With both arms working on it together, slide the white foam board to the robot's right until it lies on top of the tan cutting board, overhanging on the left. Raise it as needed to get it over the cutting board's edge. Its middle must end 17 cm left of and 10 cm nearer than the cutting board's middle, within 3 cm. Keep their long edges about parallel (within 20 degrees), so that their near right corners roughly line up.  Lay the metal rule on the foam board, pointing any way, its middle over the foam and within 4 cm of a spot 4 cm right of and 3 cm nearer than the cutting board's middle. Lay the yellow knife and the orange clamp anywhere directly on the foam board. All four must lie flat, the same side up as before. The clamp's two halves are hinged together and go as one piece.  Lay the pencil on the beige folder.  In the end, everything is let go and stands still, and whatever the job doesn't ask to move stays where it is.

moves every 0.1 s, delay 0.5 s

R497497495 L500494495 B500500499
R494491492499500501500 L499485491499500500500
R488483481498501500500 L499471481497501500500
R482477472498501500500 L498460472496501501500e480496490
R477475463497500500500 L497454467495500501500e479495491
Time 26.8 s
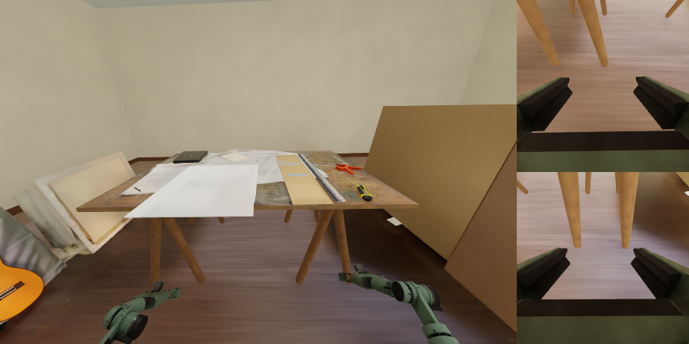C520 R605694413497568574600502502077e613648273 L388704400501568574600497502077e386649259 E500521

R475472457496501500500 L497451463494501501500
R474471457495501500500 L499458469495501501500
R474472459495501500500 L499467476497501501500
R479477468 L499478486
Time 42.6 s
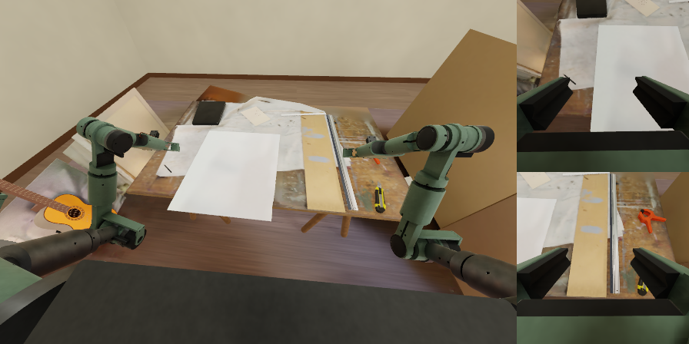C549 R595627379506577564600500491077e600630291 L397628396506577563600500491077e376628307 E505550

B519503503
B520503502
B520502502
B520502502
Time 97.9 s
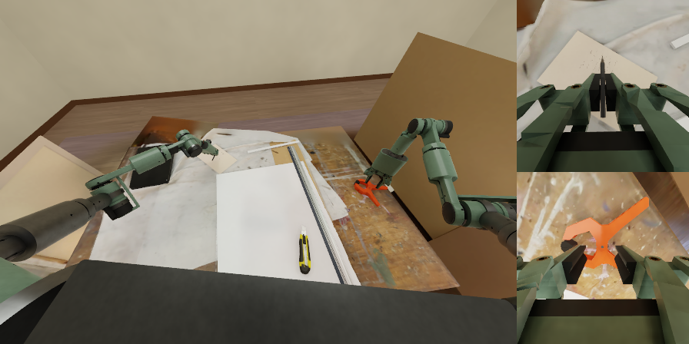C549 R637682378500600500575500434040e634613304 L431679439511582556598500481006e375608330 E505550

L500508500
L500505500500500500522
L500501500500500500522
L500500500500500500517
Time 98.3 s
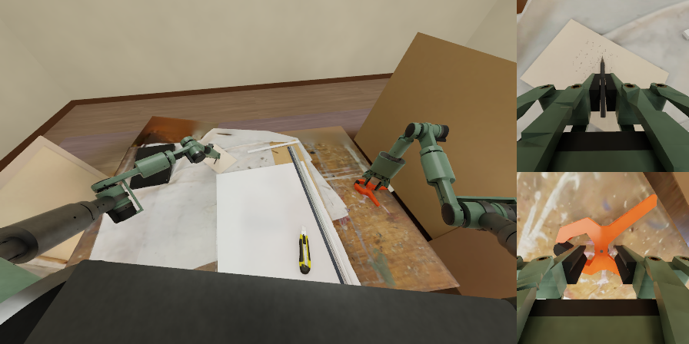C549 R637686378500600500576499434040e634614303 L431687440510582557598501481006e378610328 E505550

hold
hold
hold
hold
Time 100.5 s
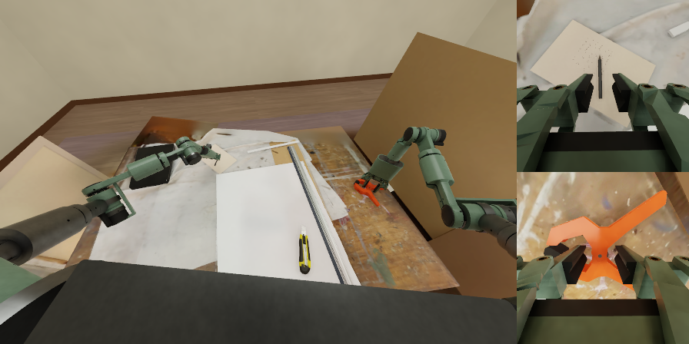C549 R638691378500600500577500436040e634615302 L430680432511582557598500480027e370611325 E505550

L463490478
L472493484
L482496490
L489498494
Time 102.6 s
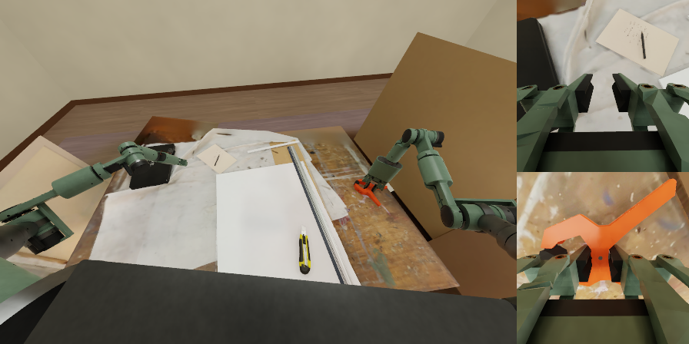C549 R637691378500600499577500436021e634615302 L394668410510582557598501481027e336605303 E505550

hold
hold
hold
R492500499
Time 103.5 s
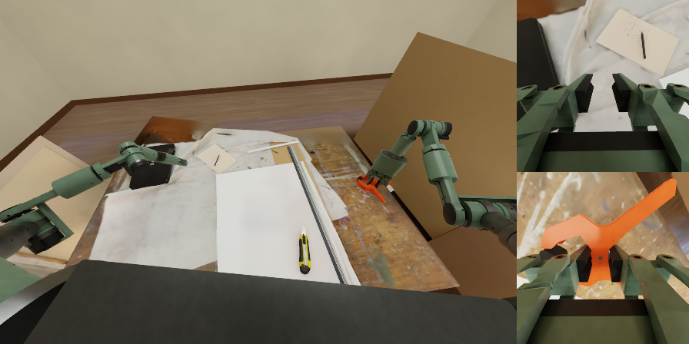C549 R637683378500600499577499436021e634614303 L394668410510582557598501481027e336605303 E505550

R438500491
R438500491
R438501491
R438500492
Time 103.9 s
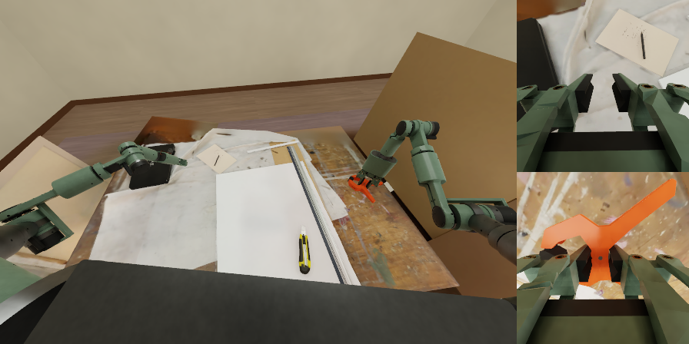C549 R625682377500600500577500436021e629616303 L394668410510582557598501481027e336605303 E505550

R437500491
R438500492
R438500492
R438499491
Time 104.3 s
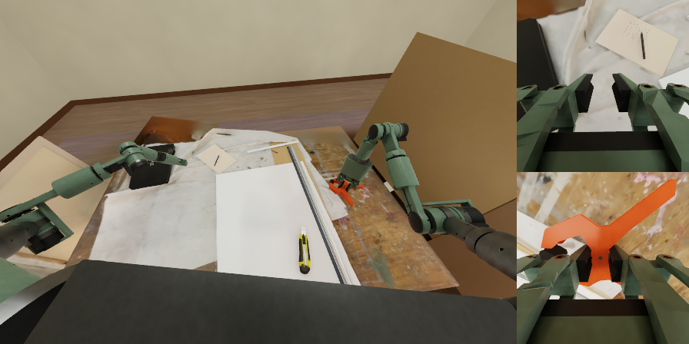C549 R597683373500600499577500436021e613621302 L394668410510582557598501481027e336605303 E505550

R438499491
R437500491
R439500492
R442499492
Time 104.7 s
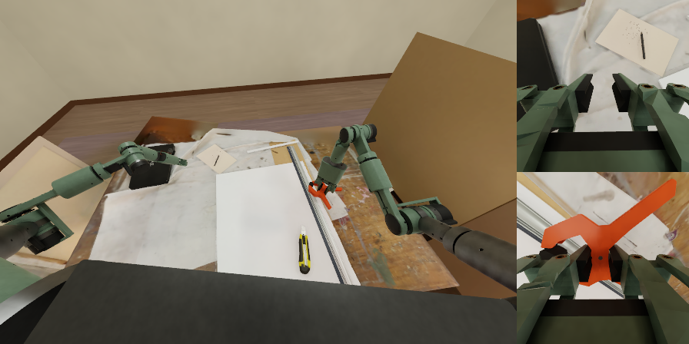C549 R570682369500600499577500436021e597621302 L394668410510582557598501481027e336605303 E505550

R455503494
R466508495
R483513498
R496517500
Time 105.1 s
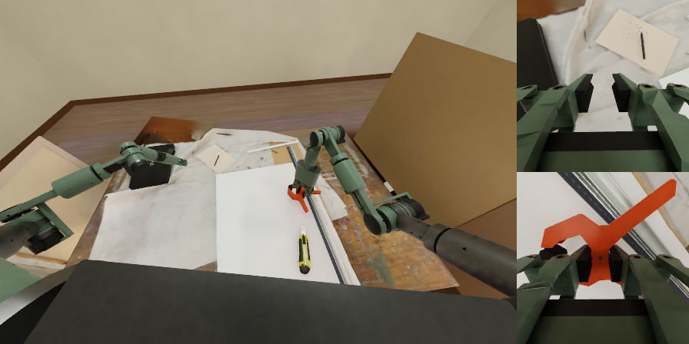C549 R544683366500600499577500436021e580618302 L394668410510582557598501481027e336605303 E505550

R501515500
R500511500e507502503
R500505500500501500517e507501503
R500500500501500500517
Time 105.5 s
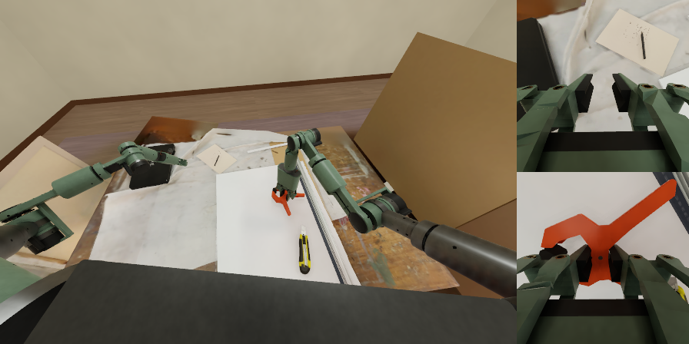C549 R526685363500600499577500436021e569614301 L394668410510582557598501481027e336605303 E505550

R500500500500500500515
R500500500500500500506
hold
hold
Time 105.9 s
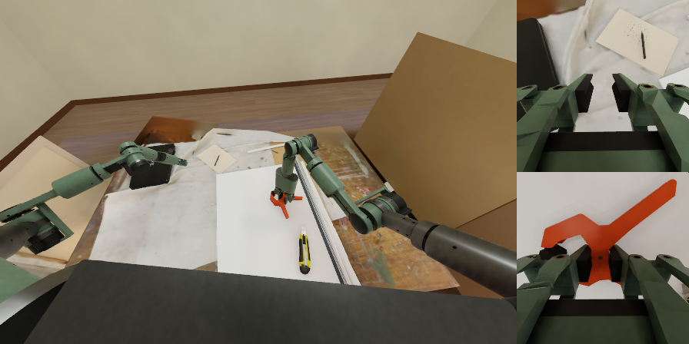C549 R525690363500600499577500436021e570615301 L394668410510582557598501481027e336605303 E505550

hold
hold
hold
hold
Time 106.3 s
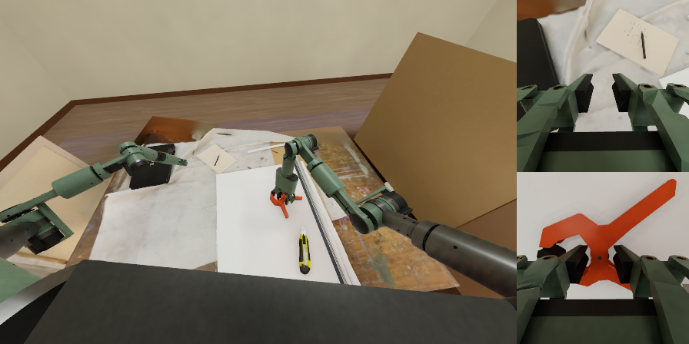C549 R525691363500600500577500436035e570615301 L394668410510582557598501481027e336605303 E505550

hold
R500493500
R500486500
R503473501
R506463502
R522467508
R537474513
R536481513e527497514
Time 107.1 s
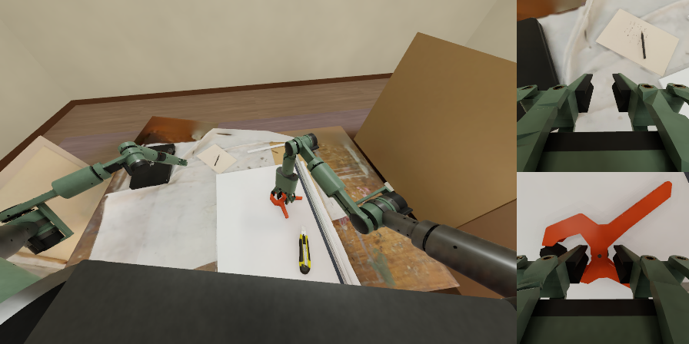C549 R525689363500600500577500436035e570615302 L394668410510582557598501481027e336605303 E505550

R531486510e524497512
R520491507
R510495504
R504497501
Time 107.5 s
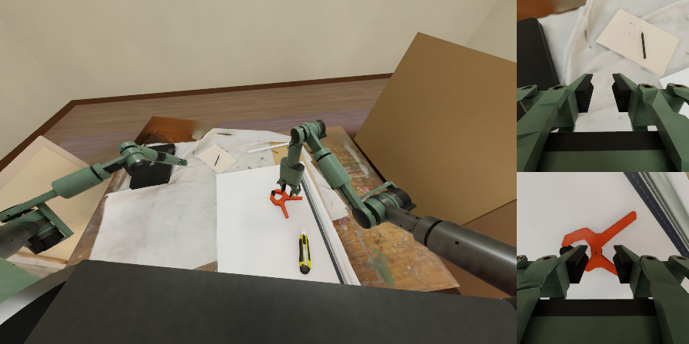C549 R530676364500600500577500436035e572613304 L394668410510582557598501481027e336605303 E505550

hold
hold
hold
hold
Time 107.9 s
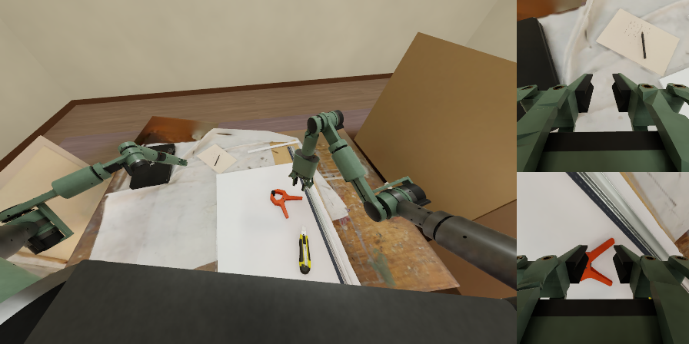C549 R543670369500600500576500436035e582613309 L394668410510582557598501481027e336605303 E505550

hold
hold
hold
hold
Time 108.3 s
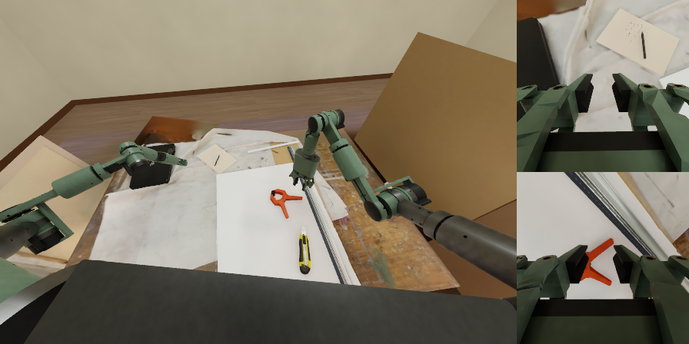C549 R544670369500600500577500436035e582612309 L394668410510582557598501481027e336605303 E505550

hold
hold
hold
hold
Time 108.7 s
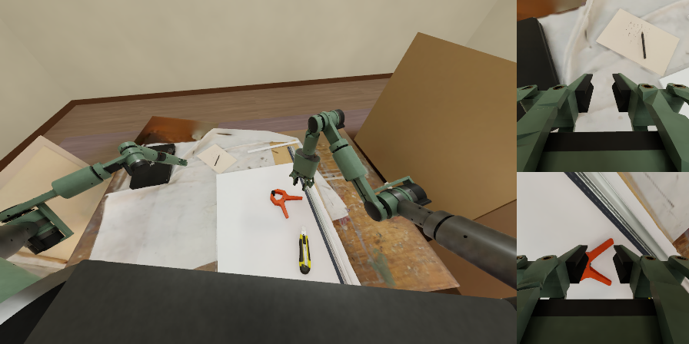C549 R544670369500600500577500436035e582612309 L394668410510582557598501481027e336605303 E505550

hold
hold
hold
hold
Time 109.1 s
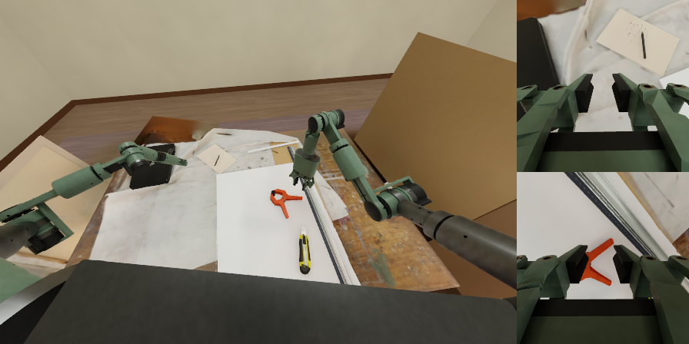C549 R544670369500600500577500436035e582612309 L394668410510582557598501481027e336605303 E505550

done
